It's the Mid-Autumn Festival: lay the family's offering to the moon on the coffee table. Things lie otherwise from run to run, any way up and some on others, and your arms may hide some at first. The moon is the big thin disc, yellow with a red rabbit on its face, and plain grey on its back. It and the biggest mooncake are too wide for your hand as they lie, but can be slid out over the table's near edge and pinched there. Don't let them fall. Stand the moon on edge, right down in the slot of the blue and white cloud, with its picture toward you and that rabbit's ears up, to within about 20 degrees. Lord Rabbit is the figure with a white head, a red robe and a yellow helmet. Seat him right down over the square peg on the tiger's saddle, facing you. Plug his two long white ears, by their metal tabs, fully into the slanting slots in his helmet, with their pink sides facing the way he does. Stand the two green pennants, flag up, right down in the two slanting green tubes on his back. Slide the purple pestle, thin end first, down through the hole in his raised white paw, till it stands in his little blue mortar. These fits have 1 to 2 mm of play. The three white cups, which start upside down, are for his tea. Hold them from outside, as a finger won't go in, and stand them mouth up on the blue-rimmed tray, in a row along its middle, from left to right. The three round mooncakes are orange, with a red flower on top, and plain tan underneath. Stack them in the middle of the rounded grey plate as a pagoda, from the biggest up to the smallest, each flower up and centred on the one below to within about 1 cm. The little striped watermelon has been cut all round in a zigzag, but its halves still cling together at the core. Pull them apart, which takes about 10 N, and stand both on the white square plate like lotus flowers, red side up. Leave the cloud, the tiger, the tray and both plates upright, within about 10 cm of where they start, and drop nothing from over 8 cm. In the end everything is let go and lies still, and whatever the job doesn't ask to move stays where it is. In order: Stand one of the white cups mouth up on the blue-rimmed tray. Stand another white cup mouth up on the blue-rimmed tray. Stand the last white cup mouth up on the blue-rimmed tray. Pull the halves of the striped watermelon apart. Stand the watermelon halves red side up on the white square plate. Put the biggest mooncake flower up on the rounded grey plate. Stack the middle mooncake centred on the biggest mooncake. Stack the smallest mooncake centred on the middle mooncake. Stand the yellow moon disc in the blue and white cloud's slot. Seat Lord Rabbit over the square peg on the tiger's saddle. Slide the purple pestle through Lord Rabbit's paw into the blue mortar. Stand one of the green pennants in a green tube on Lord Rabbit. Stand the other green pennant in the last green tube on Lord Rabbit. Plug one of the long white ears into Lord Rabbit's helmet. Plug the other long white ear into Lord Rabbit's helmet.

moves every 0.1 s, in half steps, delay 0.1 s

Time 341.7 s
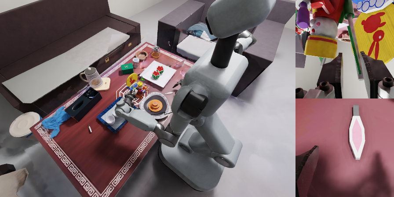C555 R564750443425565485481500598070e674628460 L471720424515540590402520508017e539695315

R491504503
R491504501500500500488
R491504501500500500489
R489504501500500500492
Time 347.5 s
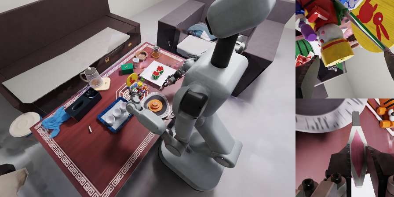C555 R534732444434574490435449556018e666640462 L477715424497547588408463516065e548693300

R455464503529474503490 L521496498497506522513
R456464501527474502490 L516492501499506525509
R456466501527474500490 L515492498499506525513e494486458
R455464503527474502490 L517492499499506523509e488484452
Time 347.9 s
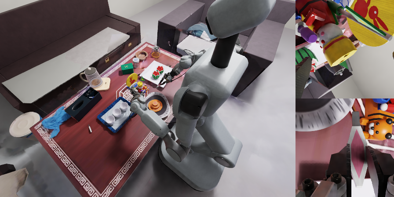C555 R526727446436576493426440531018e660645464 L479714423492547588417448520080e549691293

R456464501527474502490 L517494499499506525513
R458466502529474501490 L519494500499506525509
R457464497529474503490 L519494500499506523511
R457466497527474502490 L517492499499506523507e488484463
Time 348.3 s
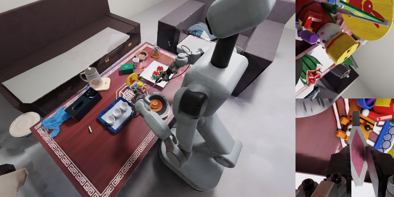C555 R517720447437577498423437504018e652650467 L482713423486546588428434523094e548688286

R458468500527474500490 L517492499497504524506e486482462
R458466502527474500490 L517494499497504524500
R460466502527472500490 L520492502499506523500
R460468502529472501490 L517494499499506523500
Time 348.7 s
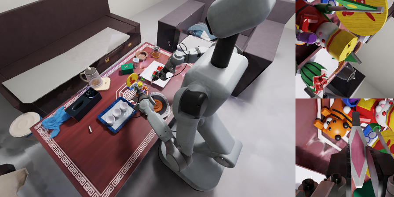C555 R510714447437578501424439477018e643654470 L484712423480544587442423526100e547685280

R459470504529474501490e451518508 L517494499499506523500
R460470502527474500490e450518506 L517494499499506525500
R459468504527476500490 L519494500499506525500
R460470507530476499490 L519494500499506523500
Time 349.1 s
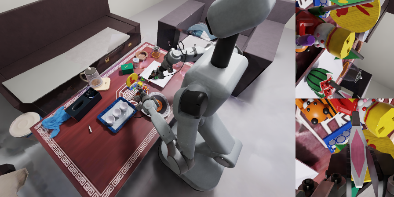C555 R501708448437577506431447451018e633656472 L486710422476541588458414529100e548683276

R461470503530474499490 L519492500499506523500
R461470505529474501490 L517492499499504523500
R476482503516484501490 L515496500500502513500
R480486502513488498490 L513498500499502510500
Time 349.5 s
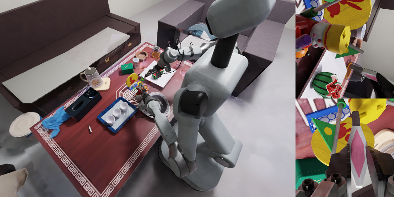C555 R494703448435576510440458432018e624656474 L489709422472538588471409530100e549681273

R477484506518484497490 L508496500499504516500
R474480504518484501490 L510494501500504515500
R486490504510492501490 L506500500498502506500
R490502497506494500490 L506498500498502506500
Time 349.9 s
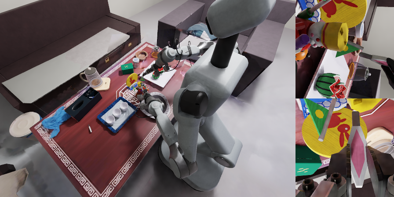C555 R491701449435575512446466423018e620655475 L490708422471536589480407531100e549680272

R488508498507492498490 L504496499500502508500
R489510496507492498490 L506496500502502507500
R490508499506496500490 L504498499500500506500
R492508498506496500490 L504502499498500506500
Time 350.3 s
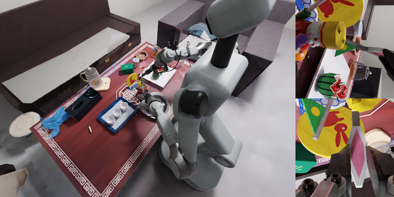C555 R488702448435575513449470419018e618656475 L490708422469535589485406531100e549680271

R492508498506494500490 L506498500500502506500
R492506498504494499490 L504496499500502506500
R494504498
hold
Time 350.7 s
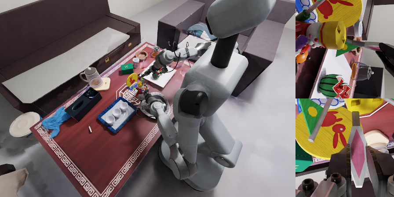C555 R487703448435575513452472417018e616656474 L491708422469534589489406532100e549679270

hold
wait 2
R500504500502502501490
R499508497
R502510494
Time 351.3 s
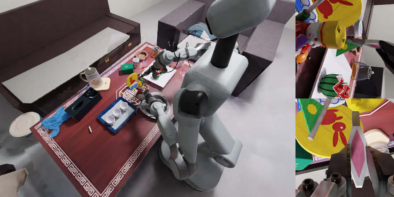C555 R487704447434574514451473417018e616657474 L491707422469534589489406532100e549679270

R501508496500504500490
R501510498500506500490
R502508494
R503508499
